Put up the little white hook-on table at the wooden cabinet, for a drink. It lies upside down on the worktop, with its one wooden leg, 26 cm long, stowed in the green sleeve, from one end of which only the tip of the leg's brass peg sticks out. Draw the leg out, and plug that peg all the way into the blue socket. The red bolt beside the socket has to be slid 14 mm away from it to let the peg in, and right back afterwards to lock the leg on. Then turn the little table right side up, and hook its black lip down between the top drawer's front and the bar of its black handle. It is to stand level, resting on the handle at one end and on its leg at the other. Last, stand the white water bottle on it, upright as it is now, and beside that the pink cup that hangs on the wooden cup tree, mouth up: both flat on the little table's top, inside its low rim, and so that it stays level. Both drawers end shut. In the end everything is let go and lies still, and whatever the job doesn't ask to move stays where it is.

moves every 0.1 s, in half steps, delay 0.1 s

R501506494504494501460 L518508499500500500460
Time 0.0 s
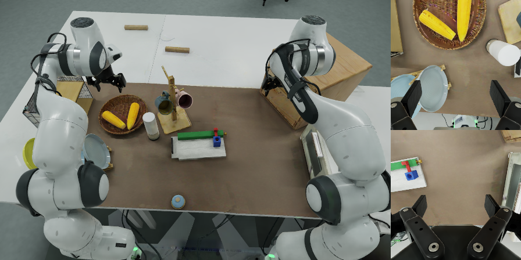C556 R584689417497600502599503490087e599650300 L407693429493599509600508498088e414650305

R504514490510488504460 L535516500500500500460
R506528479519476507460 L571530498500498498460
R510542461525468510474 L602542499502496498475
R520554440533458511488 L634556496503494496491
R527564425540452513500 L654564491503494496500
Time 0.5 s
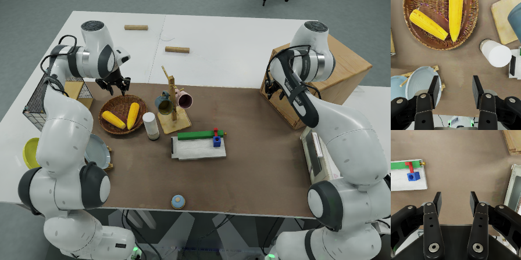C556 R583693418491599511599508506045e599648292 L420698429493599508600507498045e416650305

R528572415544446513500 L662566488503494496500
R529576408546446514500 L662568486503494496500
R527578407548444514500 L660568488503492496500
R523578411550444514500 L657568492503492496500
R518578414550444516500 L659570496503492496500
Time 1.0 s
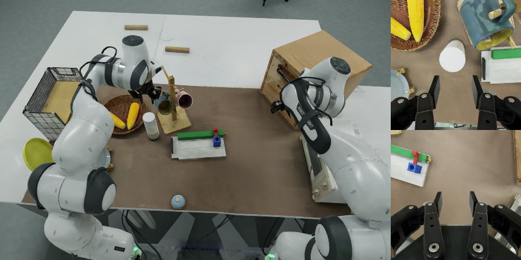C556 R587704408473592530589512543044e597647269 L451711427495600508600505500045e421651306

R516576417550444516500 L658570498503492496500
R512568425546450514500 L658570500503492496500
R509558433542454513500 L658570502502492498500
R503544446535462510500 L658568504502492498500
R499530457529470509500 L659564508504492499500
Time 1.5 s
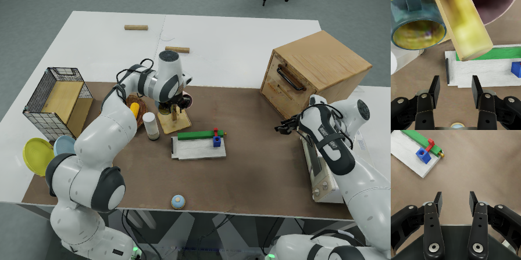C556 R591718396453579540569505573044e601649254 L485727424498600508600501503045e428654313

R497516471521482506500 L662562513504492499500
R493506483515490505500 L664562515504492499500
R492500489512496502500 L655572521504494499500
R493496493510498502500 L646584526504494499500
R495496493508498501500 L618596532502494498500
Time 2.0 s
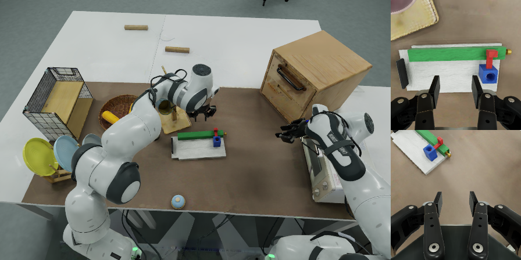C556 R591720394450576541564502576044e603650251 L511740422499600508600500505045e437661322

R497496493506498501500 L598604534
R497498493 L571590534
R499498496 L553572533
L534538528506496501500
L523510522506496501500
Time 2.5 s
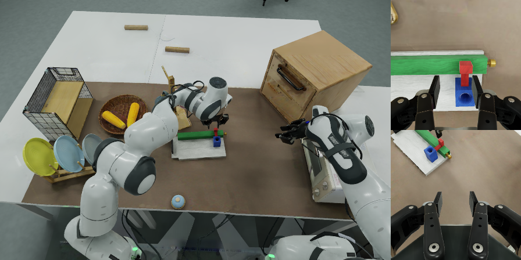C556 R590719393449575543564500577044e604650249 L523758425500600507600500506045e445669330

L514494516506498501500
L510488514
L508490511
L506492511
L507496507
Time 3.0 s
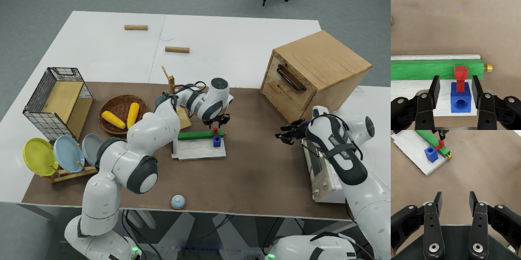C556 R590719393449575543564500577044e604650249 L525757427500600509600500506045e446671331

L505500505
L501502504
hold
hold
hold
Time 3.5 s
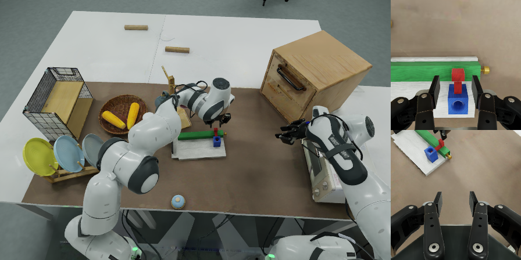C556 R590719393449575543564500577044e604650249 L525757427499600510600500507045e446671332

hold
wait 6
L498514498
L496530497
L496546497
L496556499
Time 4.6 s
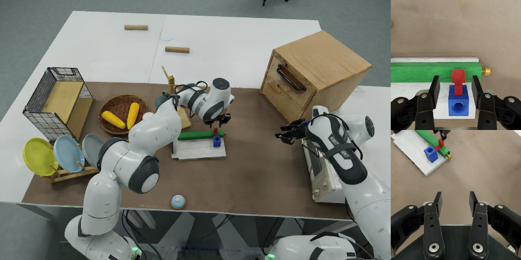C556 R590719393449575543564500577044e604650249 L525759427499600509600501507045e447672332

L500558502
L501554504
L501536504
L502522502
L500510502
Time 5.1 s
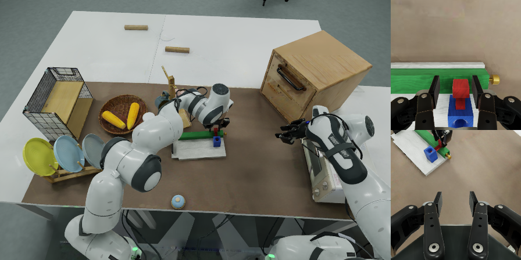C556 R590719393449575543564500577044e604650249 L525768427498600508600501506045e448674334

hold
hold
hold
hold
L496500497
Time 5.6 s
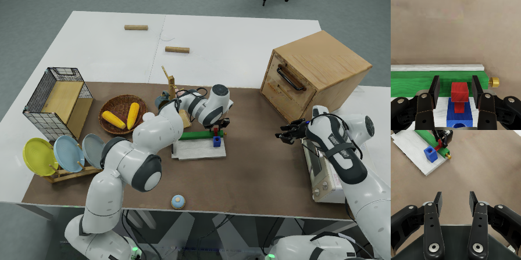C556 R590719393449575543564500577044e604650249 L525769428499600509600500506045e448674334

L497496495
L497494495
L497494495
L496494497
L498498500
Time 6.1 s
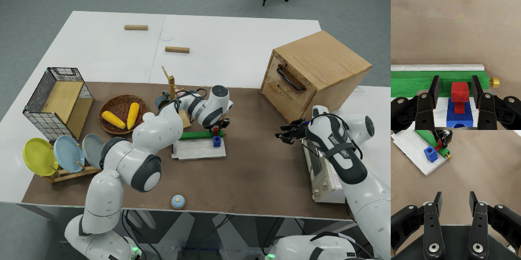C556 R590719393449575543564500577044e604650249 L525768428499600510600500507045e447674334

L498500500
hold
hold
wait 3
L502500502500498500460
L502502502500498500460
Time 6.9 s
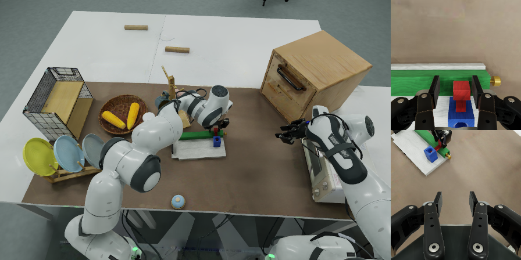C556 R590719393449575543564500577044e604650249 L524768427499600510600500507044e447673333

L502502502500498500460
L500502500500500500473
L500502500498500500479
L500502500498500500479
L500506500498500500479
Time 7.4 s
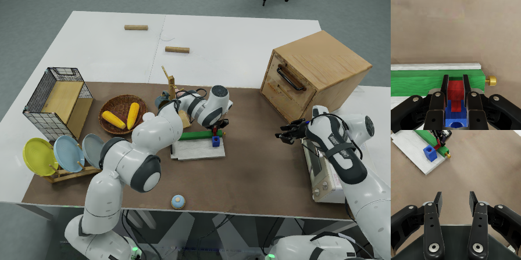C556 R590719393449575542564500577044e604650249 L524768428499599510600500507021e447674334

L500510500
L499512504
L499514508
L500514514
L499514520
L497514528
L499514532
L499514528
L500514522
L502514514
L502514512
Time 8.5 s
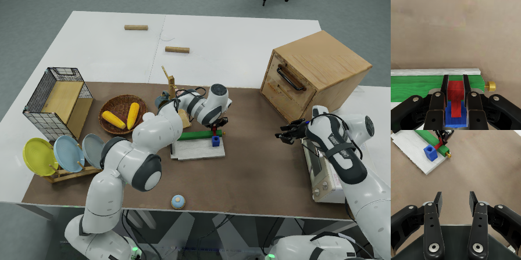C556 R590719393449575542564500577044e604650249 L524768431500599511600499508021e448675335

L502514511
L502514511
L503514509
L504514503
L504514501
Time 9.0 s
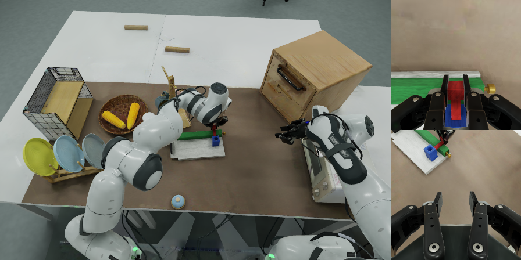C556 R590719393449575542564500577044e604650249 L524768432499600510600500508021e448676335

L504514501
L502514500
L504514501
L504514501
L504514501
L502514500
L504514501
L504514501
L504510501500502500529
L504506501500502500529
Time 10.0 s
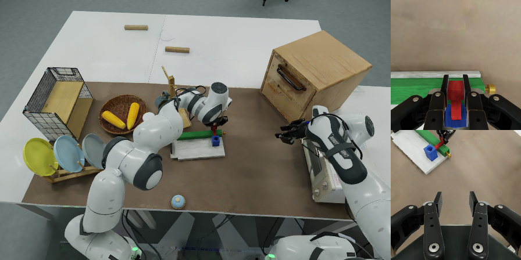C556 R590719393449575542564500577044e604650249 L524768432499600510600500508021e448676336

L502502500500502500529
L504496501500502500519
L504472499500502498507
L505450495
R490508509499496496500 L502422490505512497500
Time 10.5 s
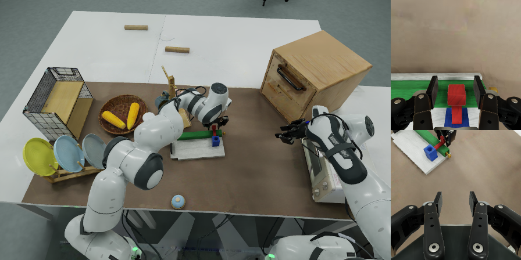C556 R590719393449575542564500577044e604650250 L524769432499600509600501508050e448676336

R479516519498490489500 L499402484507520493500
R455532539493478479500 L488398474514540486500
R437548561491466470500 L475402466519554481500
R417562584486456461500 L464414458524566476500
R408574600485450455500 L454422450529572474500
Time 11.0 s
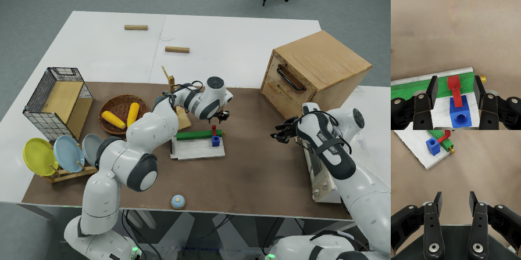C556 R583723397455583534553494585044e602648259 L524754434510598517598493483050e442669331

R403580612483448453500 L449428443531576475500
R400582615483446453500 L447428439533578475500
R400582617483448453500 L445430438534578475500
R398580617483448453500 L447430441534576475500
R396578613483450455500 L446436445534572477500
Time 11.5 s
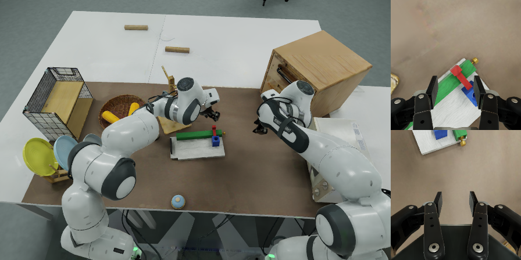C556 R565738414480597511515491599044e597648289 L518741429542589520571482432050e430657319

R423558587486466471500 L457450454529552484500
R421558584488468472500 L458450457531552485500
R424566569490474476500 L462446457531558483500
R411576558491476478500 L461440453534568479500
R404588541494484487500 L459442455532564481500
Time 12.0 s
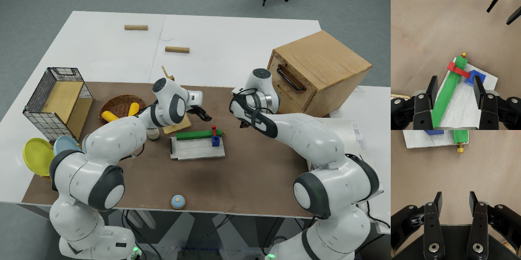C556 R552749425497600503494497600044e591655311 L513731425561578515537489408050e425653312

R407594525495490493500 L460444457529560483500
R420584515496496497500 L470456461523546485500
R433570513 L477464466518536489500
R451546514 L486474473511522494500
R465528513 L493480479507512495500
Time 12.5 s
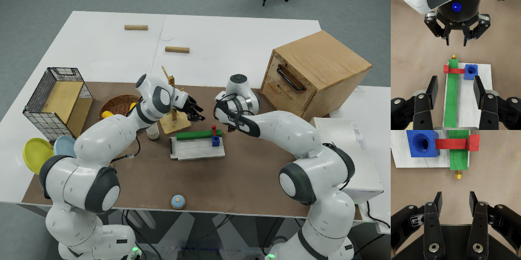C556 R542761426500600499492501600044e587661320 L508726422570571506510499401050e422652309

R476516510 L497484481503504496500
R480512509 L497486483
R480512509 L494488485
R481514507 L494488485
R481514505 L494490487
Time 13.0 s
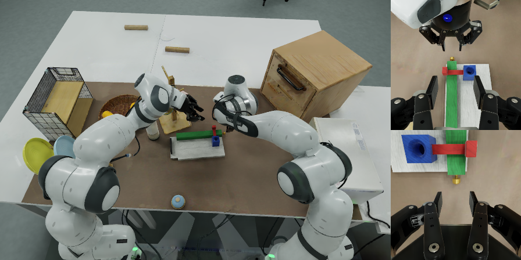C556 R540762427499600500492500600044e586662321 L509724421571570506508499400050e422651308

R487512504 L492496487
R493506503 L492502489
L493504493
L496504497
hold
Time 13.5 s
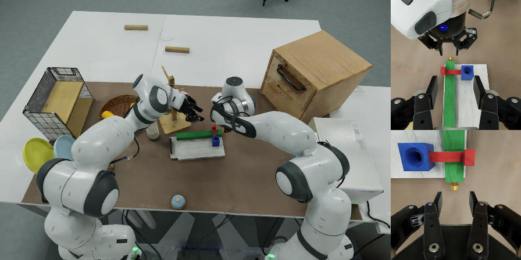C556 R539763428499600501491499600044e585662322 L508724419571570506509500400050e422651306

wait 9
R497514495
R493526495
R492542497
R492554497
R494558499
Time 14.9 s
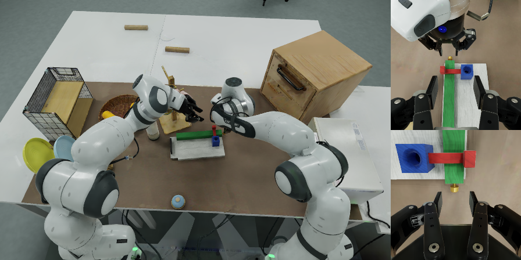C556 R538766428499600500491500600044e585663323 L507724419571571506509499400050e422651306

R496558497
R498552498
R500548498
R500534498
R501520496
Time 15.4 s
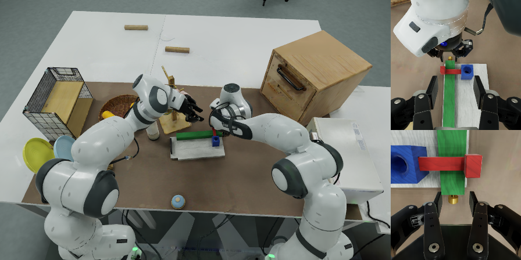C556 R537775428499600500491500600044e584666326 L508724419571570506509500400050e422651306

R501510496
R501504496
R501504496
R501504496
R501504494
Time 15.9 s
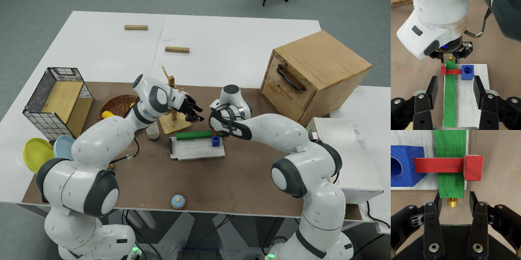C556 R537776428499600500491500600044e584666326 L508724420571570506509499400050e422651306

R501502494
R501498494
R501496496
R501494496
R501494496
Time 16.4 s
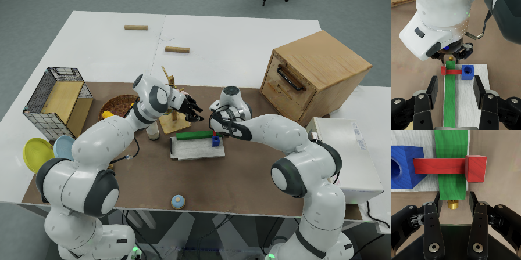C556 R537777428499600501492499600044e584666326 L508724420571570506509499400050e422651306

R501496496
hold
hold
hold
hold
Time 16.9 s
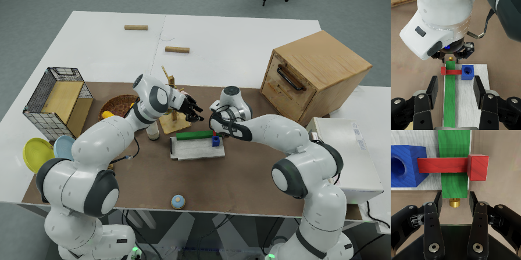C556 R537777427499600501491499600044e584665326 L508724420571570506509500400050e422651306

hold
R502500502500500500460
R502500502500500500460
R502500502500500500460
R502500502500500500472
R502500502500500500483
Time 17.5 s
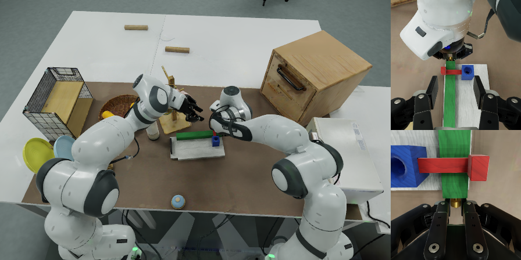C556 R537777427499600501491499600016e584665326 L508724420571570506509500400050e422651306

R502500502500500500483
R502500502500500500483
hold
R518500503
R534500506
R562500506 L518510503
R584500508 L536518506
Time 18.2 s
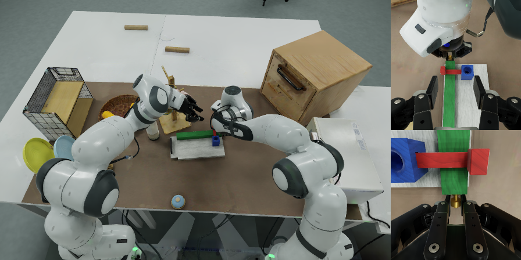C556 R541777428500600501493499600016e585665326 L508724420571570506509500400050e423651307

R602500507 L569536513
R609500506 L594548520
R607500503 L617556527
R603498503502494502490 L628560533
R601498500502494502490 L632562538
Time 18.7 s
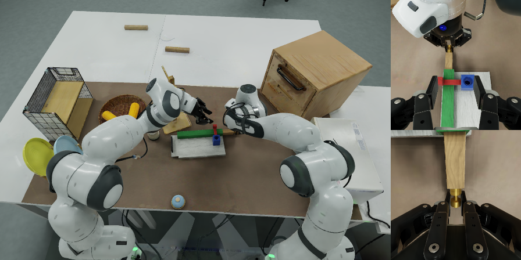C556 R560777430500600501494499600017e591663325 L524732421570571507508502400050e426655315

R599496500502494502490 L633562540
R599496500500494502490 L627564541494498497500
R597496502499494504490 L623566541494496497500
R593494503501494504490 L607572538494496497500
R591494503501494504490 L594578534496496497500
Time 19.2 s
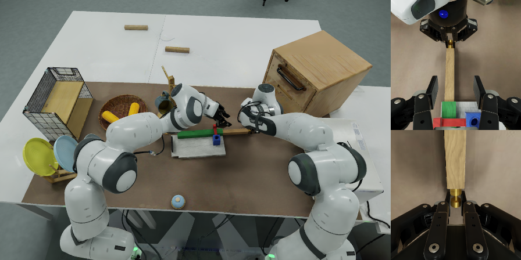C556 R581777432501600501493499600017e597662324 L546745425570571506507502400050e433665330

R577494502501494504490 L576584531
R563494500501496506490 L566588527
R533494499501496506490 L555578523496496499500
R511492498501496506490 L545568522
R494492497501494506490 L529542519
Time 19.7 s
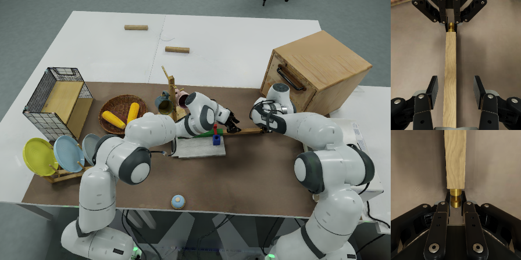C556 R594778433502600501493499600017e601662324 L558760427570571506507501400050e440675339

R488492498501494506490 L517520517
R488492498501496506490 L508504515
R488494498501496506490 L502498512
R490494496499496504490 L500498510
R494496497 L501500508
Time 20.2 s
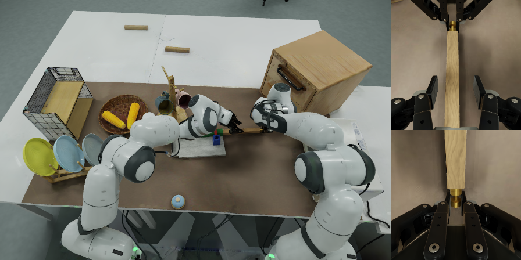C556 R593777433500600501492499600017e601661323 L560763429571570507508501400050e442679342

R496498497 L499502504
R496498497
hold
hold
hold
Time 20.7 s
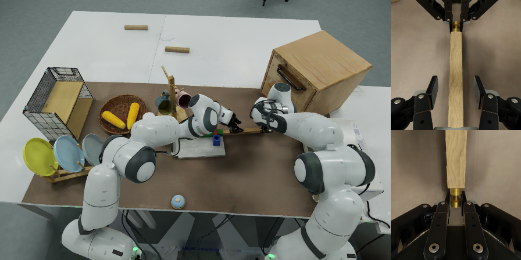C556 R593777432499600501491498600017e601661323 L560763429570571507509500400050e443679342

hold
hold
hold
hold
L512512502
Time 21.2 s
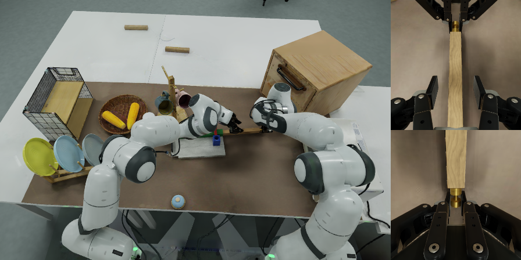C556 R593777432499600501491499600017e601661323 L561763429570571506509500400050e443680342

L524522502
L538538504
L552550506
L555552511
L554550515
L550544518
